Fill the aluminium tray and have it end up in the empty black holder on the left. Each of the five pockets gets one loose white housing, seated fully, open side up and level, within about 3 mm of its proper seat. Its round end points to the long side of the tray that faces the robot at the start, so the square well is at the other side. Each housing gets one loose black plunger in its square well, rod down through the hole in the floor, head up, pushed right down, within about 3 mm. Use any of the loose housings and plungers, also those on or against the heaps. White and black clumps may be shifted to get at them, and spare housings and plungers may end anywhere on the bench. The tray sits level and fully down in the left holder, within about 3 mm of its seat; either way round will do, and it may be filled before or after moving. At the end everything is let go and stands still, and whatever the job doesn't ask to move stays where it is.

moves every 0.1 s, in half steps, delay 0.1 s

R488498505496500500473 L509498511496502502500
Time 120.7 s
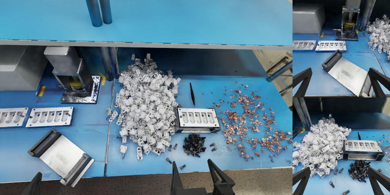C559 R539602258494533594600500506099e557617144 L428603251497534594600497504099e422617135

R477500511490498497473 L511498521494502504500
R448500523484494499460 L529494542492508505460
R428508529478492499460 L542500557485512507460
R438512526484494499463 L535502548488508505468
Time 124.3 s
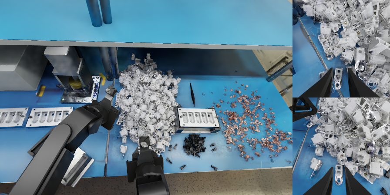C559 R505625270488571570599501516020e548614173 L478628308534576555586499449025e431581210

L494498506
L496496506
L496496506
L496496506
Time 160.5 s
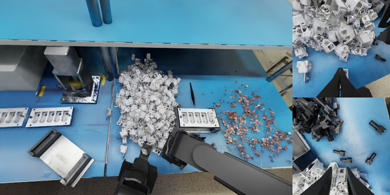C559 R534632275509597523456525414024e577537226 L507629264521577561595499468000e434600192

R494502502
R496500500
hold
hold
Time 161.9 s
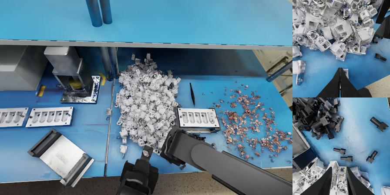C559 R533632276509597523457525413024e577537226 L508632263523576561594498467000e435600192

L492506503500498502514
L492508501500498502510
L492506501500498502506
L494506500
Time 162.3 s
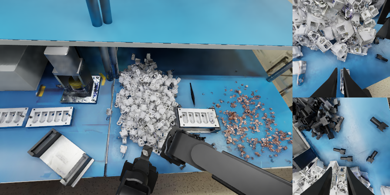C559 R533632276509597523457525413024e577537226 L508632263522576561595498468009e435600192

L494504500
L496504500
L496504500
L496504500
L496504500
L498504500
L496500502
L494496502
L494492504
L496488502
R500502500 L500488500
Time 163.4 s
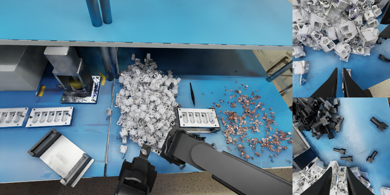C559 R533632276509597523457525413024e577537226 L506632264520577561595499469009e434600192

L504486498
R496504500 L508480499
R496506500 L508476501e495488514
R494510500 L502466500e489486515
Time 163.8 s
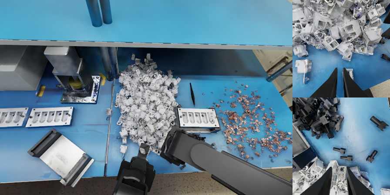C559 R533632276509597524457525413024e576537226 L505632264519578560595500470009e433599193

R494514500 L500452498
R494516500 L486446495502508498500
R494518498 L472444492502512500500
R494520498 L452444493500516502500
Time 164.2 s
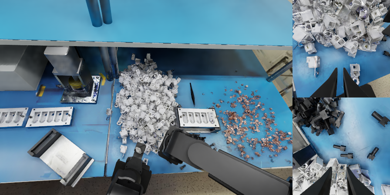C559 R532632276510597524457526413024e575537227 L500628263518579558595502468009e428597195

R496522496 L449448489496522504500
R496522496 L462452493500518502500
R496520496 L464452494500518502500
R494520496 L463454485496524502500
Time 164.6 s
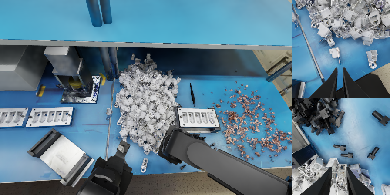C559 R531632276510597524457526413024e575537227 L488624261520584551590505457009e414592196

R496520496 L454450493500520502500
R496520496498500500484 L446452496500518502500
R496520496498500500484 L453454489498522502500
R498520502500502500492 L456456491500520502500
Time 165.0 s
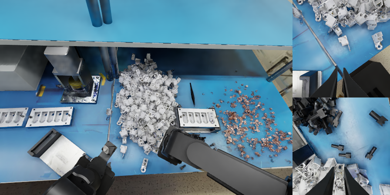C559 R530632276509597522458524413006e574537227 L475619257523588542581506442009e399585195

R504520496e500516498 L450456495500520502500
R506518494 L451458491498524502500
R507518492 L450460493498520502500e442446496
R506516494 L448462495498518502500e444442496
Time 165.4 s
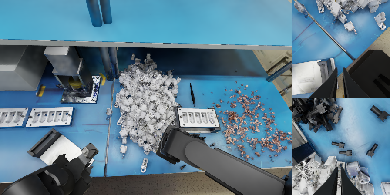C559 R530632277509597523457524413005e574537227 L465616256526590534574505432009e389578193

R506516494 L449462491500526504500
R507518492 L455472487498522502500
R509514493 L451476489498520502500
R511512493 L449474489496524502500
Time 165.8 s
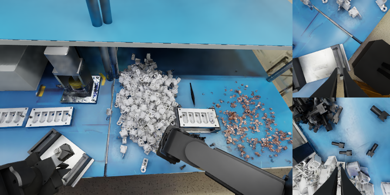C559 R530632277509597523457524413005e574537227 L452610252529592526560503420009e377567190

R513510493 L446476496498518502500
R517506491 L448484501498514502500e469452490
R517500491 L462490495496516500500e476458494
R519498491 L464492498500514502500
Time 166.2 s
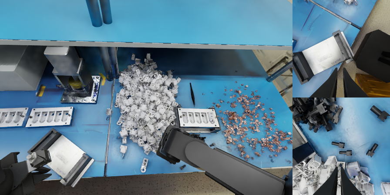C559 R530632277509597523457524413005e574537227 L440608251530594519549502413009e370559187

R521498489 L474494496498510498500
R519496489 L486496495498510500500
R517492491 L492492499500508500500
R516488493 L496492500500508498500
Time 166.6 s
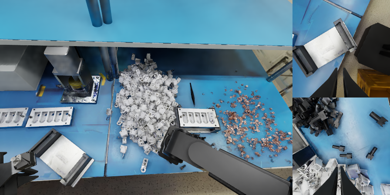C559 R532631276509597522456524413005e576537226 L435608250530594515544501410009e367556186

R518488493 L494494498500508498500
R519490491 L494496500500506498500
R515492489 L498494500500506498500
R517492491 L504494500e500486506
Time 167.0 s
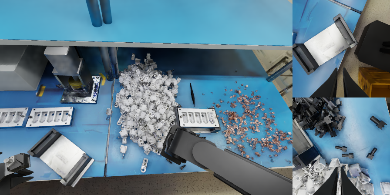C559 R533630276509597523456524414005e577535226 L431609250531594513541500409009e367554185

R517492491 L510492501e500486506
R515494493 L510492499
R511496493 L514492499
R509498493 L514492499
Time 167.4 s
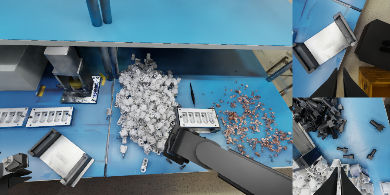C559 R534629276509597523456524414005e578535225 L431609250530594513541500409009e366553185

R509498493 L514492499
R509498493 L512492499
R509498493 L510494501
R508500495 L508498501
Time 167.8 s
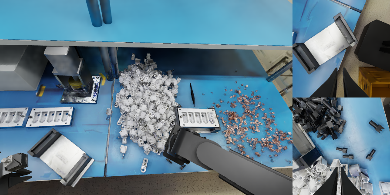C559 R535629275509597523456524413005e579535225 L431608250531594513541500409009e366553185

R504500496 L506498500
hold
hold
hold
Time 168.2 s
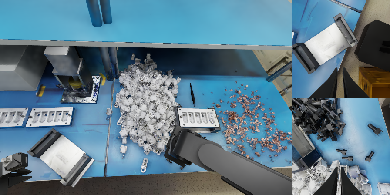C559 R536628275509597523456524413005e580534225 L431608250531594514541500409009e366552186

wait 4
R500502498500500500507
R500506496500500500507
R494508494500498500514
R491512489500500500510
R491514491500500500507
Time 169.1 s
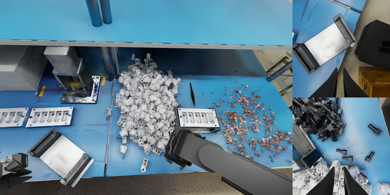C559 R535628275509597524456526414020e580535225 L431608250531594514541500409009e366552186

R488520493
R488522495
R490522499
R490520501
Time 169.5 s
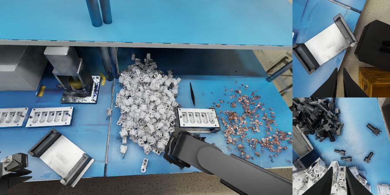C559 R535630274509597524457525414022e580535225 L431608250531594514541500409009e366553186

R488518505
R490514503
R492512501
R494512502
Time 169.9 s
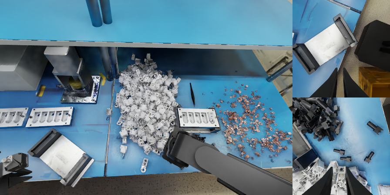C559 R534630274509597524457525414022e579536225 L432608250531594513540500409009e366553186

R494512500
R494512502
R496510500
R498506500
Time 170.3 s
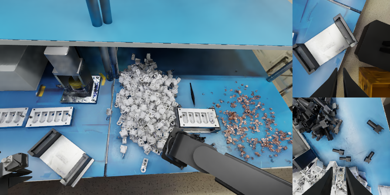C559 R534631274509597523457525413022e578537225 L432608250531594513540500409009e366553186

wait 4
R498500500
R496500500
R494502500
R492504501
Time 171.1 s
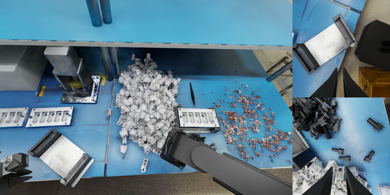C559 R533632275509597523457525413022e577537226 L432608250531594513540500409009e366553186

R492506503
R494506506
R494508506
R496508506
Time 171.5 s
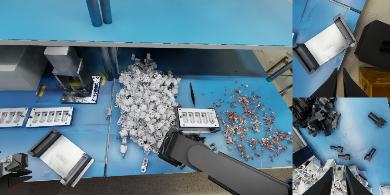C559 R531633276510597524457525413022e575538226 L432608250531594513540500409009e366553186

R494510504
R492510501
R492510499
R500500500
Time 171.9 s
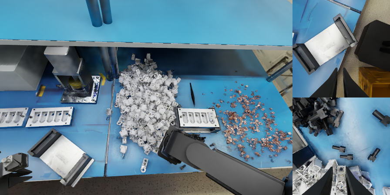C559 R532633277510597524457526413022e575538227 L432608250531594513540500409009e366553186

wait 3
R502502500
R502502498
R502504498
R500504496
R496506496
R492506493
R492508495500502502495
R492508495500500502495
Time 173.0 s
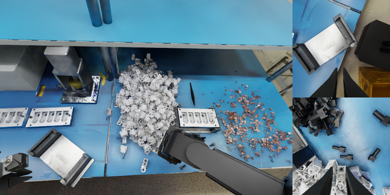C559 R532633277510597524456526414019e575538227 L432608250531594513540500409009e366553186

R492510493
R492510493
R492510493
R492510493
